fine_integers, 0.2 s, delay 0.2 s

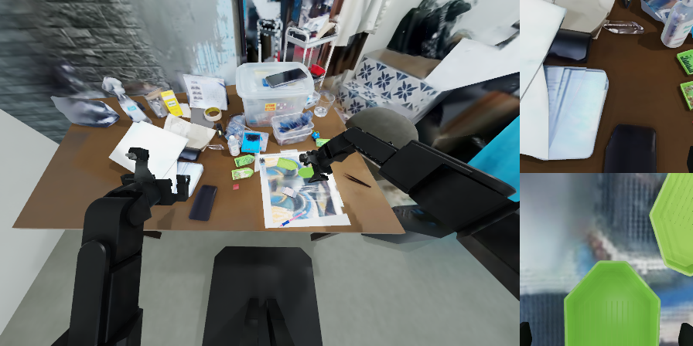R 558 -184 14, -4 36 -93, 99 11 0, 84. L 420 281 202, 77 1 -64, 0 -100 -1, 99. Base. Camera 219 23 591, 50 0 -87, 2 -100 0
55795,-18408,1404,-18995,-21223,-3528,8381,42050,28050,20238,-28417,-11,-13247,9916,0,0,0

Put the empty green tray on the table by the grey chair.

56068,-18520,1347,-19009,-21298,-3440,6017,42050,28050,20235,-28407,-32,-13262,9916,0,0,5
